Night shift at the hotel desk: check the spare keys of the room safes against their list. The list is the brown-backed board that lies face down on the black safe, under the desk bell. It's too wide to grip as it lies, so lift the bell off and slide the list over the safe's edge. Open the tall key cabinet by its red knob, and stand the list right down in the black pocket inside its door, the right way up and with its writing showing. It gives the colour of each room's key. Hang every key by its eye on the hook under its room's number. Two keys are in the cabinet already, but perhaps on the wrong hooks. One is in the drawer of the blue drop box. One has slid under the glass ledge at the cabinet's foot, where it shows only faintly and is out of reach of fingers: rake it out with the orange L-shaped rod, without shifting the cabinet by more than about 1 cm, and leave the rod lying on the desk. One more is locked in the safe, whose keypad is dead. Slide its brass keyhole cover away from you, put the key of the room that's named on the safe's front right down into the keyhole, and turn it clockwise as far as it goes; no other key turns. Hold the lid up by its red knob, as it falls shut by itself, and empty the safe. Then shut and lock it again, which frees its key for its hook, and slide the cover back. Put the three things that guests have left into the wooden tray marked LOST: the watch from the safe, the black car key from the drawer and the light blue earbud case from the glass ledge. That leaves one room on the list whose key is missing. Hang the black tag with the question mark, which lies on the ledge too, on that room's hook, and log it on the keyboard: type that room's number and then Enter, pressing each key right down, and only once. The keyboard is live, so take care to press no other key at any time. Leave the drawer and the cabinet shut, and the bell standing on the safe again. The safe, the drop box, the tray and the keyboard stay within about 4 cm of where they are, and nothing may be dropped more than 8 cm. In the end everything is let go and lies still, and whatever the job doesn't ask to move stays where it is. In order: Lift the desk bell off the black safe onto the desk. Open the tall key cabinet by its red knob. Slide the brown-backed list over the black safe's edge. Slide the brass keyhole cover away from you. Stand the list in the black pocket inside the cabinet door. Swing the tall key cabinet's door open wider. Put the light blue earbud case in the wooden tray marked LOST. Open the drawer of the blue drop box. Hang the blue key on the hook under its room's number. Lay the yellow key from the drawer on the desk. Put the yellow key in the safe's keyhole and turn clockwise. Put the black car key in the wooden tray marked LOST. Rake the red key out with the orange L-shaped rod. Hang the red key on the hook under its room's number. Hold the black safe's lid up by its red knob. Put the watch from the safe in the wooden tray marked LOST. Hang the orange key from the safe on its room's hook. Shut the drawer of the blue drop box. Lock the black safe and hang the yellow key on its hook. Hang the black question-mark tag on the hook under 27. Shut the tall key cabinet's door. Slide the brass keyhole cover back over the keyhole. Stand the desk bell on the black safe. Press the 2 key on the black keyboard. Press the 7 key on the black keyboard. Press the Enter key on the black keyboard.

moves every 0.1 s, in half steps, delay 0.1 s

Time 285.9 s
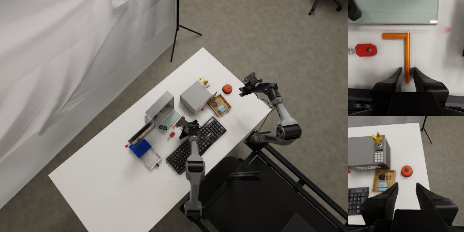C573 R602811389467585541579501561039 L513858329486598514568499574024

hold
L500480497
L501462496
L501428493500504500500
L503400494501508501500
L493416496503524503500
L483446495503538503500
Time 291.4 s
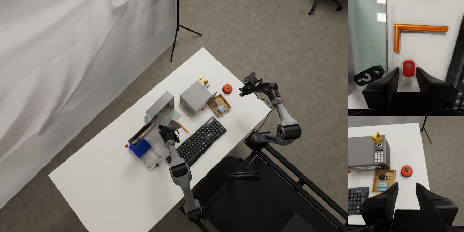C573 R602811389467585541579501561039 L488858321512598513577500436039

L506508503
L506508503
L507508501
L506506500
L503504500
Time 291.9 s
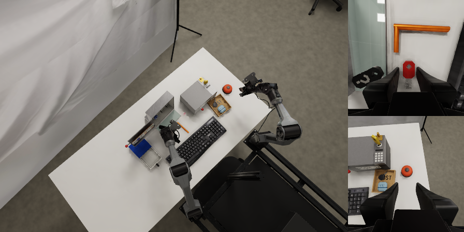C573 R602811389467585541579501561039 L488858322511598514577500436039

L503504500
L503504500500500500492
L503504500500500500492
L503504497499500501485
L500504497499500501485
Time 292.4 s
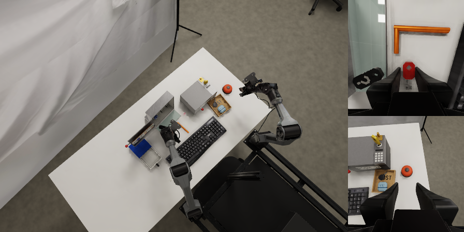C573 R602811389467585541579501561039 L489858322511598515577501436029

L500504497500500500485
L500504497500500500485
L498502496499500501492
L500504497497500500492
L500504497499500499492
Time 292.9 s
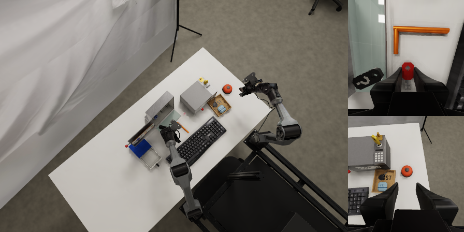C573 R602811389467585541579501561039 L489858322511598515577501436025

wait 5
L501482493
L504464490
L515440495506498500490
L527414503511498499490
L543418531525496499490
L556432554532494497490
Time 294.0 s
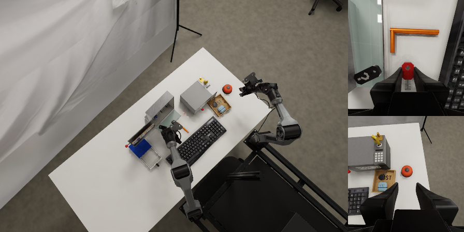C573 R602811389467585541579501561039 L491853320512598515577501436025

L561450564537494495490
L561452572542490495490
L559446575545488495490
L550442570542488495490
L550434570545486495490
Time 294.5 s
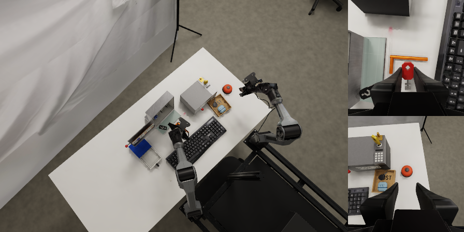C573 R602811389467585541579501561039 L504849330514593535579511439025

L552428571548482495490
L540434560539484495490
L537426561544480494490
L537418563548478492490
L531410566553472492490
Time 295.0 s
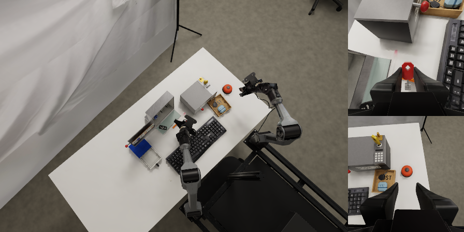C573 R602811389467585541579501561039 L514844340512582556584521450025

L526402567553470492490
L513398560552468493490
L503398557551466495490
L491398551549464493490
L482396546549462493490
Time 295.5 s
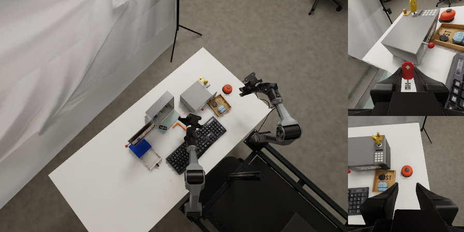C573 R602811389467585541579501561039 L519833352500560580593529479025

L474396541549462491490
L469398537546462494490
L462402530545458489490
L456408528543456491490
L449410524542456492490
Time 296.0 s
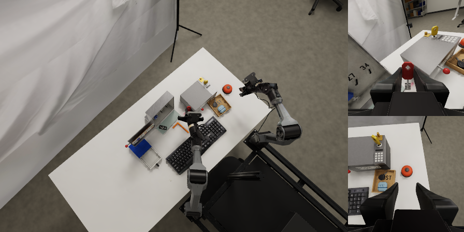C573 R602811389467585541579501561039 L514821358479539590596526511025

L447408520541456494490
L443410513541456494490
L442414507541456494490
L441420500538456494490
L440424494539454492490
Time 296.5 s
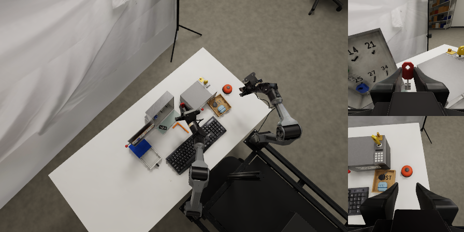C573 R602811389467585541579501561039 L504814360456523587589520540025

L441428487538454491490
L441434482536454490490
L460442485528468493490
L464450486524472495490
L467454489522476496490
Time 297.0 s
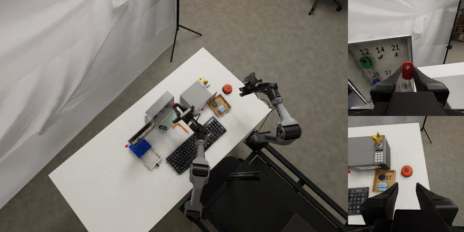C573 R602811389467585541579501561039 L493809357434512574575509565025

L470456489522478496490
L473460494518486498490
L476462500515492498490
L476464505513494498490
L476464505513496498490
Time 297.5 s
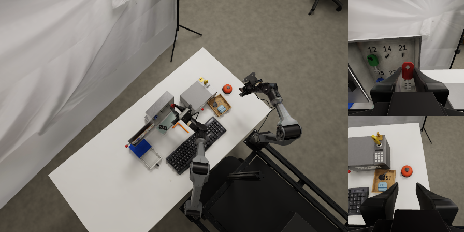C573 R602811389467585541579501561039 L490809357428510569569505572025

L479462505513496498490
L480464507513498498490
L482464508511498499490
L486464506511500499490
L492462506511500499490
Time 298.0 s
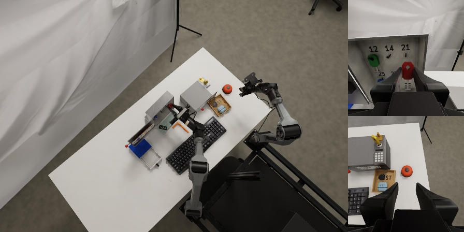C573 R602811389467585541579501561039 L486810357426510567567504574025

L495460506511500499490
L496460504511500499490
L496458504511500499490
L497458506511500499490
L497464503510500501490
L499472501508502500490
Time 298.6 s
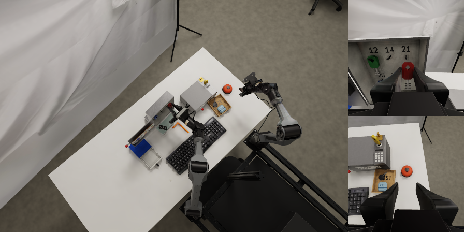C573 R602811389467585541579501561039 L486808358426508567567503574025

L497480500
L499488499
hold
hold
L503504500
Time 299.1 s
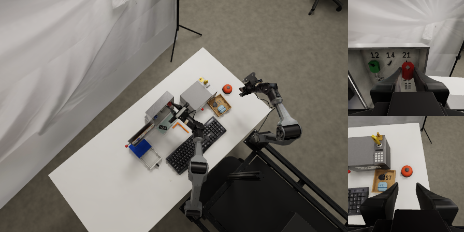C573 R602811389467585541579501561039 L485805358427506568568500574025

L500504500
L500504500
hold
L501504499
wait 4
L496500502
L492500503
L490500505
L487498505
L490498505
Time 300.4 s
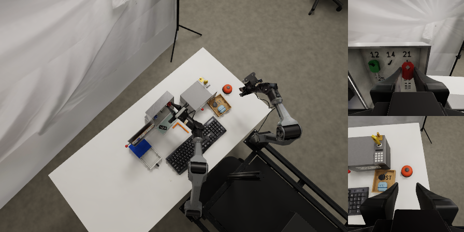C573 R602811389467585541579501561039 L484805358427507568568500573025

L496498504
L499498504
L499498504
L499500504
hold
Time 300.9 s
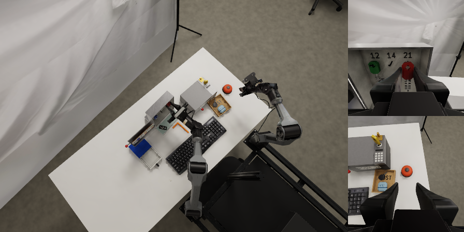C573 R602811389467585541579501561039 L483805358427506568568500573025

L496504504
L495504506
L495504506
L492504506
L492504506
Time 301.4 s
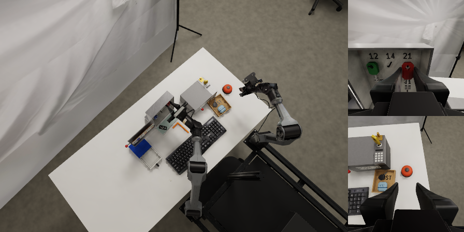C573 R602811389467585541579501561039 L483805359427506568568499573025

L492504506
L492506506
L493506507
L492506509
L492506509
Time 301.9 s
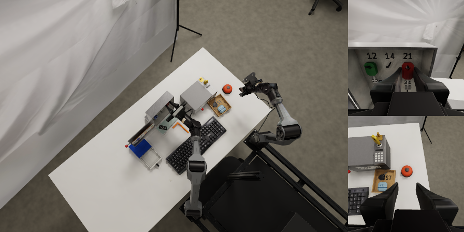C573 R602811389467585541579501561039 L481805361427506568568498574025

L493504505
L496504502
hold
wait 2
R481502494501492499500 L496502504
R461506489501486499500 L493504507
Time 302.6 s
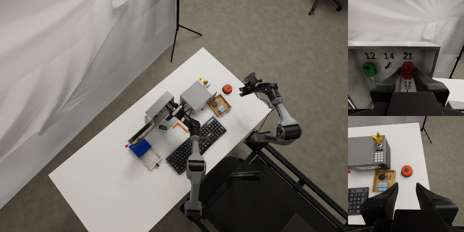C573 R602811389467585541579501561039 L480806361427506568568499573025

R437510483501478499513 L493504505
R424514480501474499513 L494504503
R421518480501474499506
R420518478501474499500
R417518478501472499500 L499500501
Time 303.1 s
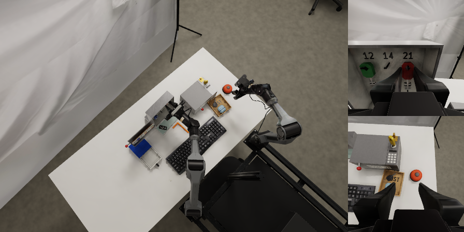C573 R589812385461585536568500573052 L479807362427507568568499573025

R421516480501474499500
R431512483503478500500 L499500501499500501514
R439504490504480501500 L497500500499498501512
R460498499504488501500 L500500500500498500507
R479496502503494503500
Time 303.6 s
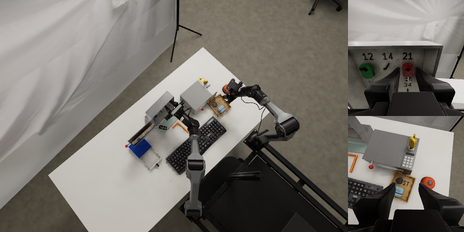C573 R576816380457586529555500583052 L479806363427506568568500573036

R489494503
R492494506 L497502497
R493496505 L511498485
R493496505 L526496472
R493496505 L549502464497504497500
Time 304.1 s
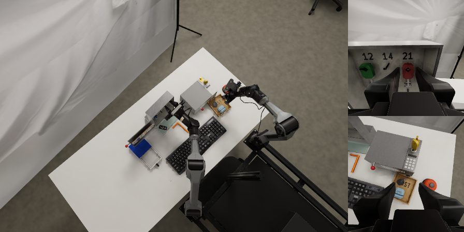C573 R574816380456585528554500584052 L479807362426507567568501574036

R496496502 L572506463497510497500
R499498501 L571506470498510496500
L573514477498514496500
L576518482496518496500
L583524483494520495500
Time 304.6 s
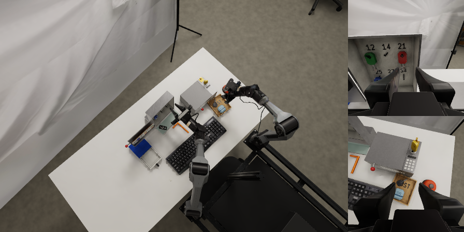C573 R574816381456585529554499584052 L491810356431511572572502569036

L565516488496516496500
L568518491496518496500
L575524489494520495500
L584530487493522493500
L568522491494518495500
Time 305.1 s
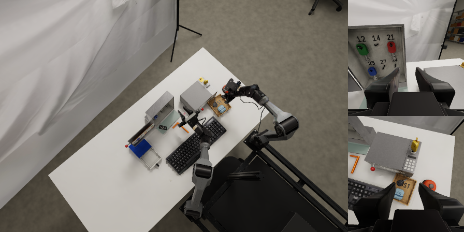C573 R574816381456585529554499584052 L505816353440517578579503561036

L570522491494518495506
L575524489494520495506
L586528486493524493500
L567522488495518493500
L570522488494518495500
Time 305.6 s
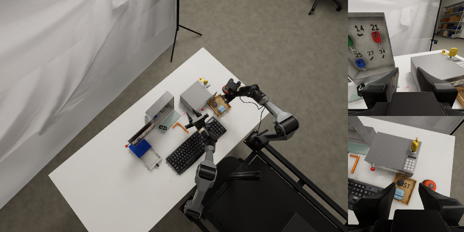C573 R574816381456585529554499584052 L519822352450523584586504550041

L574524487493520493500
L584530485493522493500
L567524488494518495500
L561522493494516495500
L555524496494516495500
